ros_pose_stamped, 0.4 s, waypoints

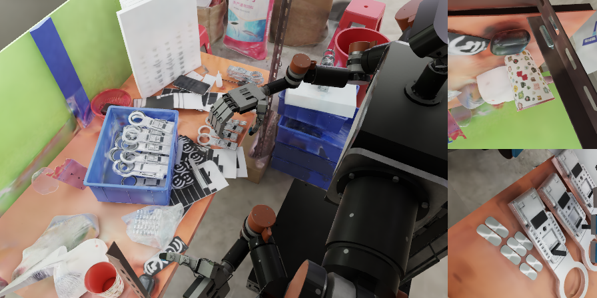R 460 -150 33, -3 15 -99, -92 -38 -3, 88, tips -101 -50 144, -131 -157 145, -102 -172 142, -74 -188 139. L 386 485 148, 94 2 -33, -13 95 -30, 144, tips -105 35 147, -157 204 127, -127 222 126, -95 234 127. Camera 128 617 1039, 28 -53 -80, -88 -47 0
right_pose: {position: {x: 0.4604, y: -0.1497, z: 0.0328}, orientation: {x: -0.829, y: 0.554, z: 0.056, w: 0.055}}
right_gripper: {position: 0.0881}
right_thumb: {thumb_x: -0.1010, thumb_y: -0.0499, thumb_z: 0.1444}
right_index: {index_x: -0.1310, index_y: -0.1568, index_z: 0.1445}
right_middle: {middle_x: -0.1017, middle_y: -0.1716, middle_z: 0.1421}
right_ring: {ring_x: -0.0737, ring_y: -0.1881, ring_z: 0.1392}
left_pose: {position: {x: 0.3858, y: 0.4853, z: 0.1481}, orientation: {x: -0.141, y: 0.804, z: -0.086, w: 0.571}}
left_gripper: {position: 0.1445}
left_thumb: {thumb_x: -0.1046, thumb_y: 0.0353, thumb_z: 0.1471}
left_index: {index_x: -0.1568, index_y: 0.2045, index_z: 0.1272}
left_middle: {middle_x: -0.1270, middle_y: 0.2218, middle_z: 0.1263}
left_ring: {ring_x: -0.0945, ring_y: 0.2344, ring_z: 0.1267}

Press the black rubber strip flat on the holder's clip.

right_pose: {position: {x: 0.4618, y: -0.1492, z: 0.0306}, orientation: {x: -0.829, y: 0.554, z: 0.056, w: 0.055}}
right_gripper: {position: 0.0910}
right_thumb: {thumb_x: -0.1009, thumb_y: -0.0507, thumb_z: 0.1441}
right_index: {index_x: -0.1308, index_y: -0.1565, index_z: 0.1445}
right_middle: {middle_x: -0.1014, middle_y: -0.1711, middle_z: 0.1422}
right_ring: {ring_x: -0.0734, ring_y: -0.1875, ring_z: 0.1392}
left_thumb: {thumb_x: -0.1045, thumb_y: 0.0355, thumb_z: 0.1471}
left_index: {index_x: -0.1571, index_y: 0.2049, index_z: 0.1269}
